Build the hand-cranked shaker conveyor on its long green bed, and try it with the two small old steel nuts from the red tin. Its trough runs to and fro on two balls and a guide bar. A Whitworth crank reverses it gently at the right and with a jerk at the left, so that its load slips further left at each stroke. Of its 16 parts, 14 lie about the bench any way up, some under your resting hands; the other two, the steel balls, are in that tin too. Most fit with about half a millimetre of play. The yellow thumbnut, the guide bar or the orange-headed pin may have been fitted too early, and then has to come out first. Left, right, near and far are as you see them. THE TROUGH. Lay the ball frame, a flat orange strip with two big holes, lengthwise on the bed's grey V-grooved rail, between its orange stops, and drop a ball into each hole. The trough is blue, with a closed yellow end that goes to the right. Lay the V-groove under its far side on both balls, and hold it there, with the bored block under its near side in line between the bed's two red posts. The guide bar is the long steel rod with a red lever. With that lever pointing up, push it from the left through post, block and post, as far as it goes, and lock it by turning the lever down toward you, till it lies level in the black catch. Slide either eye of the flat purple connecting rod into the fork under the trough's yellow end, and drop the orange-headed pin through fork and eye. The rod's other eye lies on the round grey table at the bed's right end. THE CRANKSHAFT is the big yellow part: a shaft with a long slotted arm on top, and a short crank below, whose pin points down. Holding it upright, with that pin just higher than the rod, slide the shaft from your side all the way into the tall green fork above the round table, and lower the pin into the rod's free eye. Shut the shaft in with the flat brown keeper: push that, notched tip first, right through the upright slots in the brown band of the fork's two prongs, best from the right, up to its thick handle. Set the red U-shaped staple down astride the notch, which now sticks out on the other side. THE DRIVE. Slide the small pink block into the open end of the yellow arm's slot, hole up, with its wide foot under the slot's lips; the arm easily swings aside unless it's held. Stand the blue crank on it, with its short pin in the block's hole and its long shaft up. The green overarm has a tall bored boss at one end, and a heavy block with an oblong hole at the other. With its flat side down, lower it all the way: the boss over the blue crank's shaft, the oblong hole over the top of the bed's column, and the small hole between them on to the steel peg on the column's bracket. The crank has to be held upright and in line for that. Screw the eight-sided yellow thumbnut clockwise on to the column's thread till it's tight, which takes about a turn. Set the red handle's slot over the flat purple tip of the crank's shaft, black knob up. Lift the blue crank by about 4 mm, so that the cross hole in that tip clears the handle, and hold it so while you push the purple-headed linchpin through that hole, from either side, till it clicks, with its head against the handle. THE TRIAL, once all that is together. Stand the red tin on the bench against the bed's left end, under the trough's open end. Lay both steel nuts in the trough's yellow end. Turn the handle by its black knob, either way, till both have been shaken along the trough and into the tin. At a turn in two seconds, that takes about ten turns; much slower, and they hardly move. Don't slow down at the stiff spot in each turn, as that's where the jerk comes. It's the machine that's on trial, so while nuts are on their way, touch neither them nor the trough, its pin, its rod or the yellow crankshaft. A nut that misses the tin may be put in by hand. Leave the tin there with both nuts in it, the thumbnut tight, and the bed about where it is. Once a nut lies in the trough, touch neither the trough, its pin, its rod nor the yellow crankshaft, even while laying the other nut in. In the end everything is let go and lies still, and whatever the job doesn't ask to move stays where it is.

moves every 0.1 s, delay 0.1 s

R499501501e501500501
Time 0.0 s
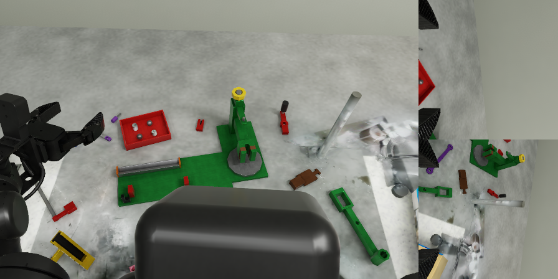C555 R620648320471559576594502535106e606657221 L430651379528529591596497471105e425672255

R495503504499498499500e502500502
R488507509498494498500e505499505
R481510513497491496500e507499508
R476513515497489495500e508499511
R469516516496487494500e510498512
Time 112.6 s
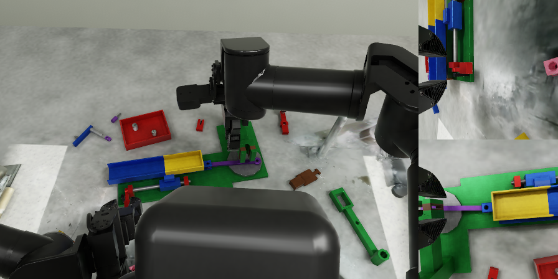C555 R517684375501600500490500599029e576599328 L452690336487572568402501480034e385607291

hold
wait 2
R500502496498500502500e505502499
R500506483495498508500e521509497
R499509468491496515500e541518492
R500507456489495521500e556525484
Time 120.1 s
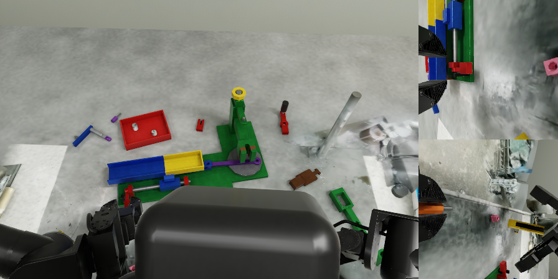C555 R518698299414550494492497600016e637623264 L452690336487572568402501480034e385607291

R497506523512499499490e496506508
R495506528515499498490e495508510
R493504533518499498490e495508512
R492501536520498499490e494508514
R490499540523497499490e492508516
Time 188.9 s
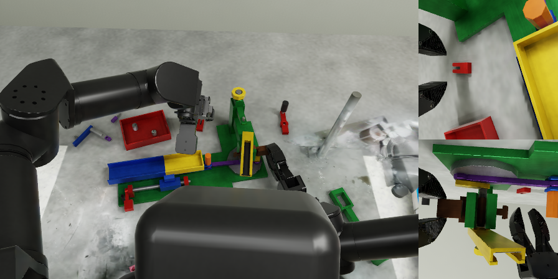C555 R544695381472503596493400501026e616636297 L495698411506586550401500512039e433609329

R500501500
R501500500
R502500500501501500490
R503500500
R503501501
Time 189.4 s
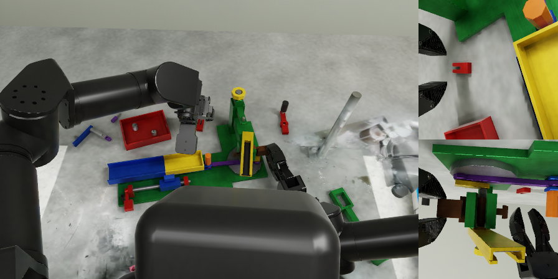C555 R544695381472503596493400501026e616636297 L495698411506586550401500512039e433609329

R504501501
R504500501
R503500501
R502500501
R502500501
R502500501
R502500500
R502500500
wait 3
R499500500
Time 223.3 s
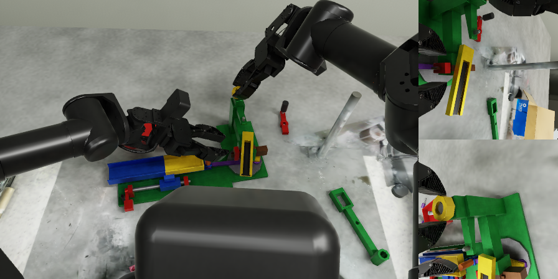C555 R521670409449586501496499400037e577597328 L513683374584552516519500402039e401620308

hold
hold
hold
hold
R500500500501500500514
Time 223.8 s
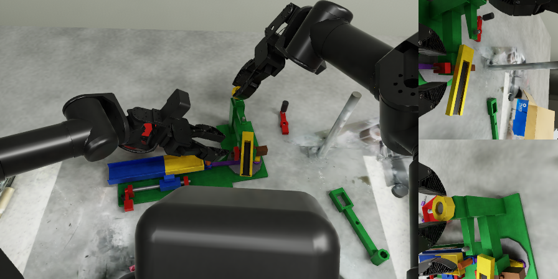C555 R521670409449586500497499400037e576597328 L513683374584552516519500402039e401620308

R500500500501500500513
R500499500500500500511
hold
hold
hold
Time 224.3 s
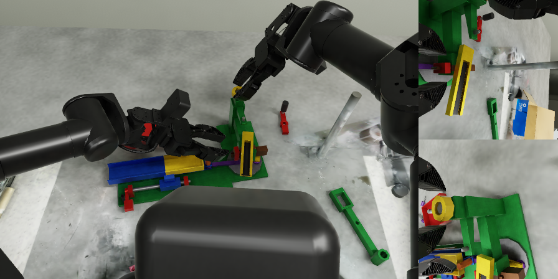C555 R521670409449586500497499400049e577597327 L513683374584552516519500402039e401620308

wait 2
R500500501500508500500
R500500501499517500500
R500499498499519500500
R499498498500518500500
R498498498500518500500
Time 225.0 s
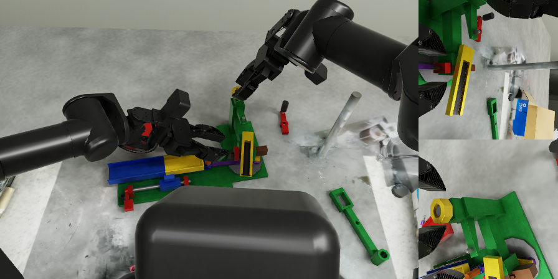C555 R521670410451586512474499403049e581594326 L513683374584552516519500402039e401620308

R498498498499518501500
R498498498499518501500
R500499499500518500500
R498501498500518500500
R498501498499519501500
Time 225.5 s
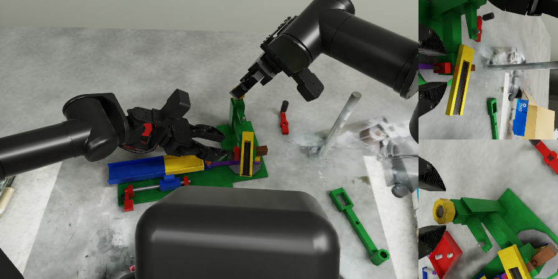C555 R522669411458586529442500418049e586592325 L513683374584552516519500402039e401620308

R498501498499519501500
R499501498499518501500
R498502497499518501500
R499502498499519501500
R499503498499519501500
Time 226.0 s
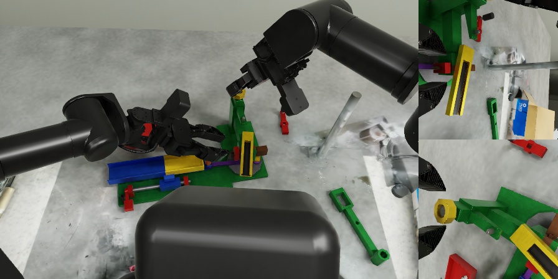C555 R522669411471586542417500444049e587596325 L513683374584552516519500402039e401620308

R499503499499519501500
R499503498499518501500
R498503498500518501500
R499503498500519500500
R498504497499519500500
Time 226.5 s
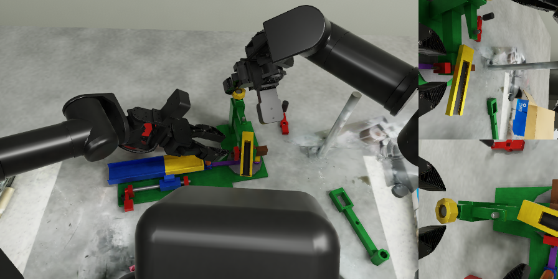C555 R523669411487586550403500476049e587603325 L513683374584552516519500402039e401620308

R497503497499518501500
R497504497499518501500
R497503497499510501475
R496503497499502501475
R499502499500500500480
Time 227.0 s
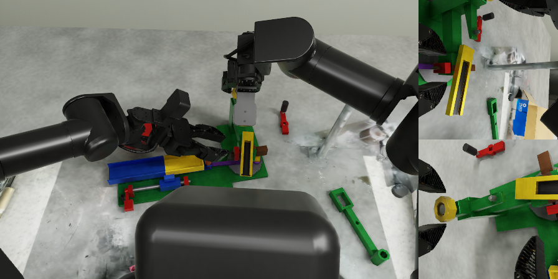C555 R523669411500586551400499503041e585607326 L513683374584552516519500402039e401620308

R500502499500500500487
R500502499500500500487
R500503499499500500487
R500502499
R500502499
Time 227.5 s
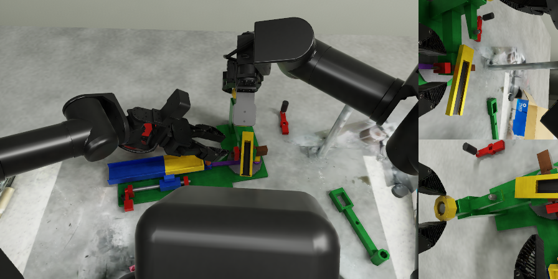C555 R523669411500586551400499503038e585607326 L513683374584552516519500402039e401620308

R500502499
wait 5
R500501500500492500490
R499500501500484500490
R499500501500481500490
R499500501500481500490
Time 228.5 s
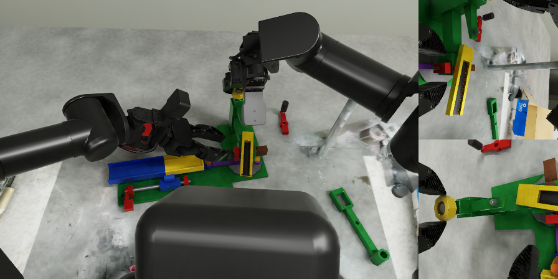C555 R522669411491586550401499484038e586604325 L513683374584552516519500402039e401620308

R499500501500481500490
R500499501500481500490
R499499500500481500490
R499499500500481500490
R499499500500481500490
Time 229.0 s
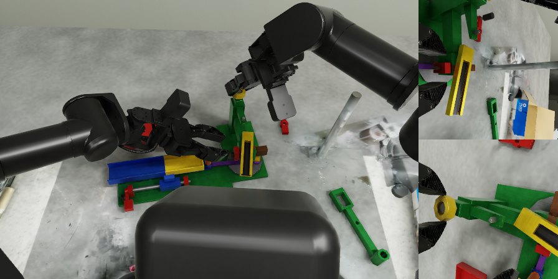C555 R522669411473586543414498450038e587599325 L513683374584552516519500402039e401620308

R499499500500481499490
R499499500501481499490
R499499500501481499490
R499499500501481500490
R499499500501481500490
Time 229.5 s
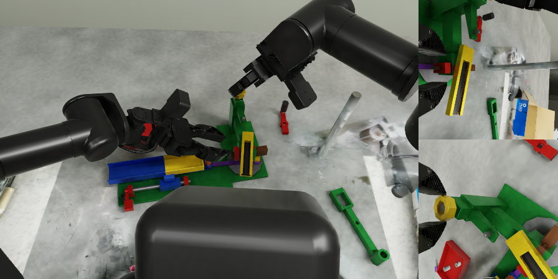C555 R521669410459586531436498423038e586594325 L513683374584552516519500402039e401620308

R499499500501481500490
R499500500500481499490
R499500500500481499490
R499499500501481499490
R499499500501481500490
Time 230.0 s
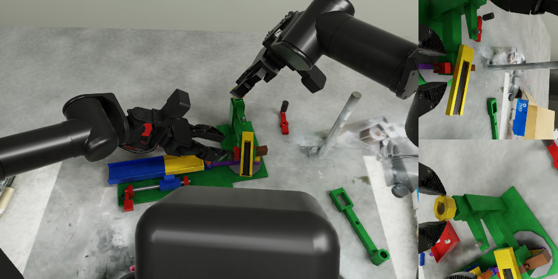C555 R521669410452586517463498407038e583593326 L513683374584552516519500402039e401620308

R499499500500481500490
R500500500500481500490
R499500500501481500490
R499501500500489500490
hold
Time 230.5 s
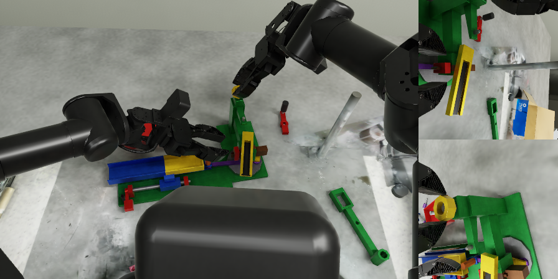C555 R520668409449586500496498400038e577596328 L513683374584552516519500402039e401620308

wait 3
R500498500
R500498500
R500497500
R500496500
R500495500
R500496500
R500495500
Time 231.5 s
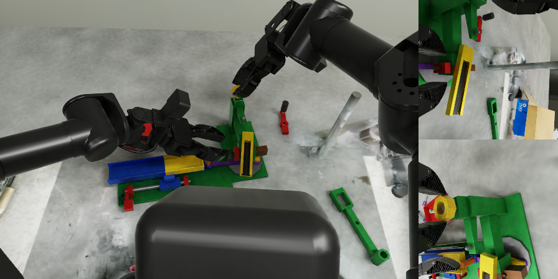C555 R520668409449586499497498400038e575597328 L513683374584552516519500402039e401620308

R500495500
R500495500
R500495500
R500495500
R500495500
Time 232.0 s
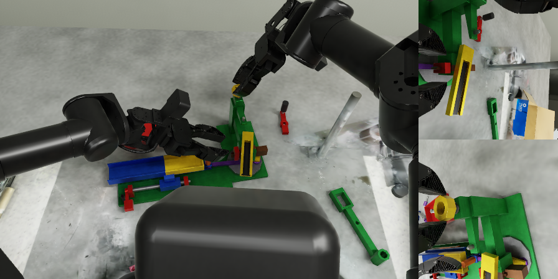C555 R520667409449586500497498400038e575596328 L513683374584552516519500402039e401620308

R500496500
R500497500
R500497500
R500497500
R500498500
hold
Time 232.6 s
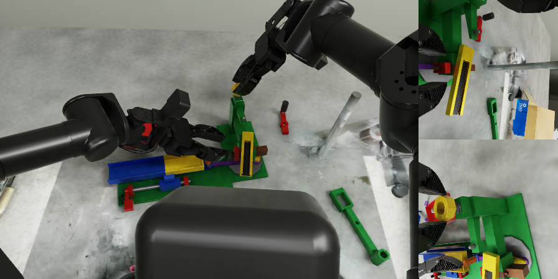C555 R520666409449586499497498400038e575596328 L513683374584552516519500402039e401620308

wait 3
R501499500e501499500
R502497500500502501490e507497499
R506495500500504502490e515494497
R508491498501506504490e523490495
R511488496501507504490e530487493
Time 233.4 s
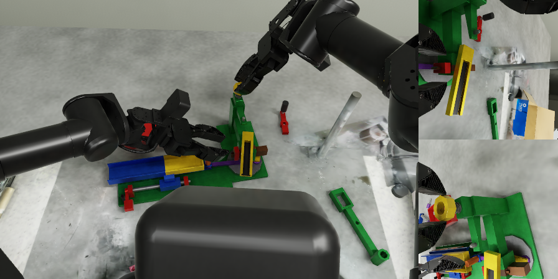C555 R522664409447585502493498400038e580594327 L513683374584552516519500402039e401620308

R514487492500508503490e533487490
R514486488500508504490e537486487
R514484483501508504490e540485483
R517485478501509503490e542486479
R517485471500508503490e542487476
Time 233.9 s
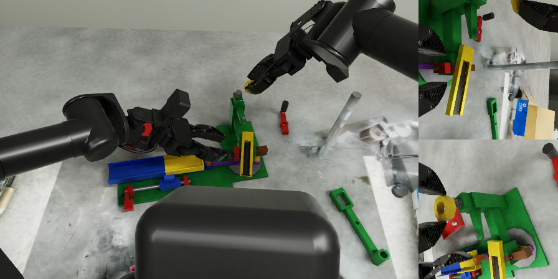C555 R529658404443581512477498403038e597588320 L513683374584552516519500402039e401620308

R517486466500507502490e541489473
R516488463501506501490e539491471
R514489460501505500490e535494470
R513491459500504500490e531496471
R511493461501503499490e527498472
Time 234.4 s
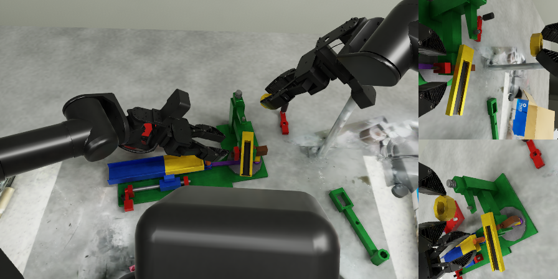C555 R538652384443580520464498407038e617583305 L513683374584552516519500402039e401620308

R511496465501503499490e523500475
R508497469501502499490e518501479
R506498477e512501485
R502498486e507500491
R501499495e502500497
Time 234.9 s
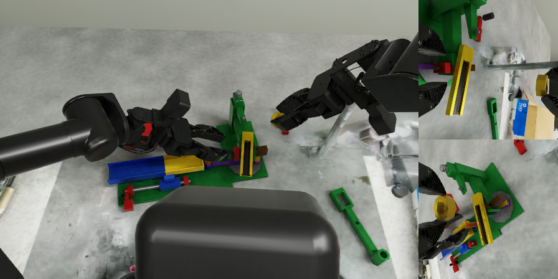C555 R541651371445580523461499408038e626583295 L513683374584552516519500402039e401620308

hold
hold
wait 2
R501508500500501499490e500502501
R503527500500504499490e502510501
R505551497499507500490e505521500
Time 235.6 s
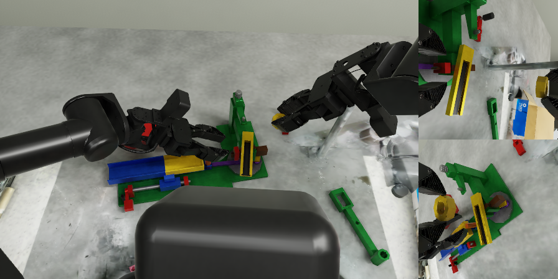C555 R542653371446580525459501409038e627585294 L513683374584552516519500402039e401620308

R509572489497510500490e508531498
R512584480496513499490e509535495
R514587470496514498490e509536492
R515582463495514498490e509534488
R515570459495513498490e508530487
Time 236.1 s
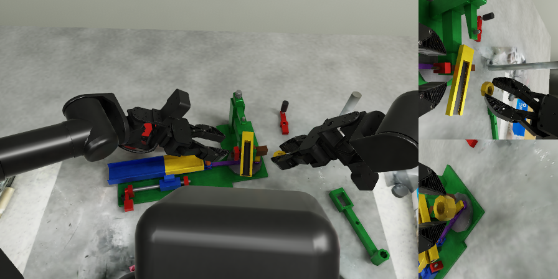C555 R548688365455582535440502420038e630598292 L513683374584552516519500402039e401620308

R513554463495510498490e506522488
R508533473496506498490e503514493
R503514488498503499490e501506497
R499503496
hold
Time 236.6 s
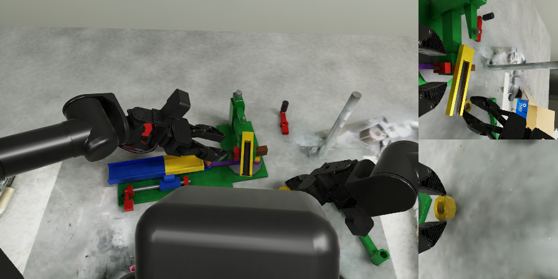C555 R553707353462585537430500428038e632607288 L513683374584552516519500402039e401620308

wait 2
R499506500
R500512500
R502510500500500500519
R501505499500500500519
R501501500500500500516
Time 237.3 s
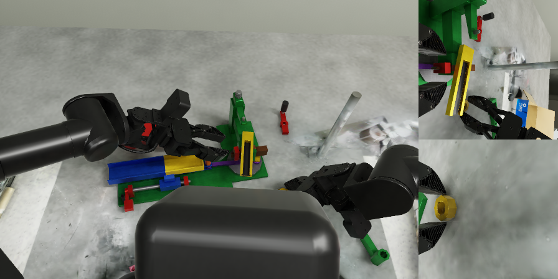C555 R552709353462585537430500428044e632608288 L513683374584552516519500402039e401620308

R501501500500500500506
hold
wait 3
R505491496
R509482492
R507466494
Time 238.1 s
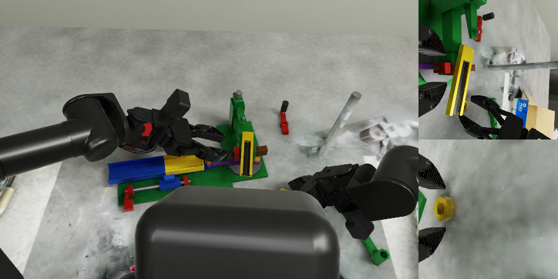C555 R554708352462585536430499428055e633607286 L513683374584552516519500402039e401620308

R504456497
R501451501
R499453503
R498470504
R499487504
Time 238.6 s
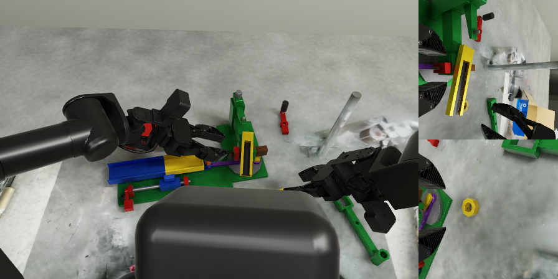C555 R556688350462585537430499428055e636601279 L513683374584552516519500402039e401620308

R500498500
hold
hold
R499498500
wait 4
L499500498501501501500e499499500
L496500490503505503500e496496498
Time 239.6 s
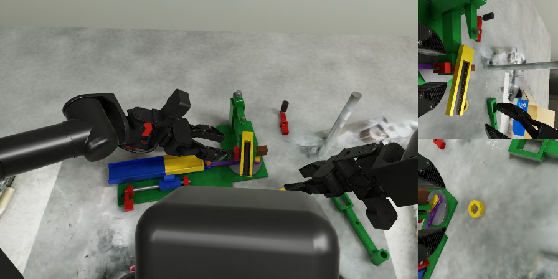C555 R556687350462585537430500428055e637601279 L513683374584552516519501402039e400619308

L492501478505511505500e493491495
L488503468507516507500e490488493
L482506458508520510500e487486490
L476508450508523512500e485484487
L470510444508526513500e484483484
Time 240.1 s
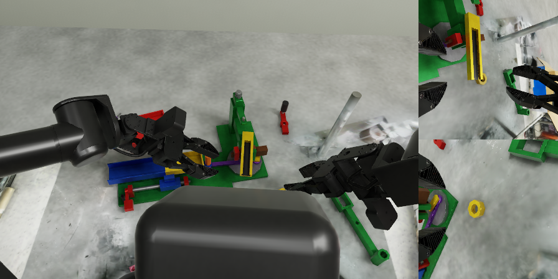C555 R556687350462585537430500428055e637601279 L506686358578562501491512401039e396615304

L463512440508528515500e483483481
L457514438508528516500e483484478
L454513439508527517500e484485476
L452512442507526517500e485487475
L453510449506525516500e487490476
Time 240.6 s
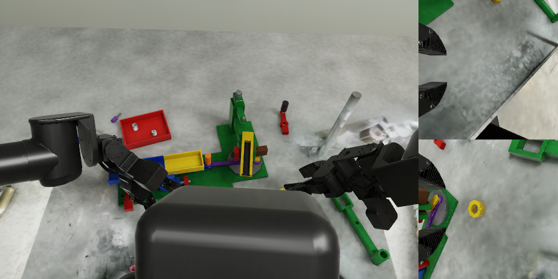C555 R556687350462585537430500428055e637601279 L483693328551583479441516421039e387607294

L454508456505523516500e489493477
L459505464505520514500e490495478
L466503471506517512500e492497479
L472502479505513510500e494499483
L481500485503510507500e496499488
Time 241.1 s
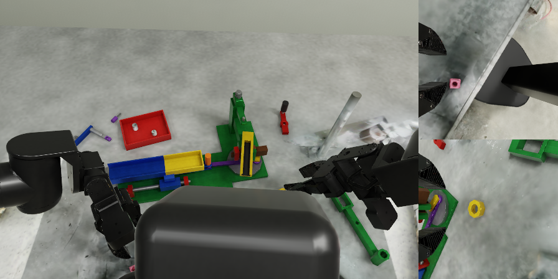C555 R556687350462585537430500428055e637601279 L461697309518595475414503449039e382604284

L489499492502506504500e498500493
L497499497501502501500e499500497
hold
hold
hold
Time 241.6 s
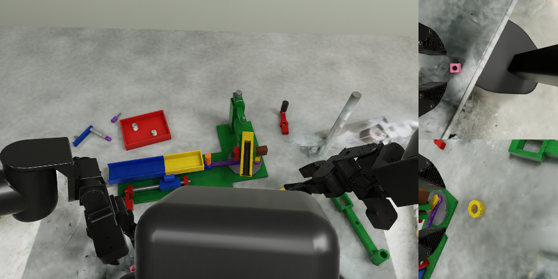C555 R556687350462585537430500428055e637601279 L457697306512596477411500455039e381604281

hold
L503508494500500500494
L505517489500500500494
L506523485499501501495
L505524487
L504520489
L502516492
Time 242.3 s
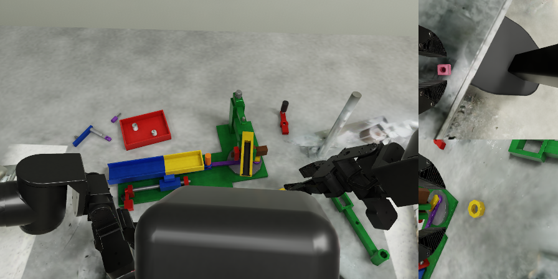C555 R556687350462585537430500428055e637601279 L459706302512597477410500455034e382606284

L500509497500500500473
L499504499500500500473
L499501500500499500480
L499501499499499500492
L499501499499500500492
